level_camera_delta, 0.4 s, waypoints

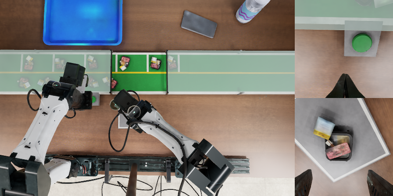R -4 941 39, 0 100 0, 57 0 82, 59. L -226 907 92, 0 100 -3, 100 0 0, 0. Camera 998, 2 99 12, 100 -2 0

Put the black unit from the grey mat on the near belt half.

R501506494499500499501 L497499500501500501500
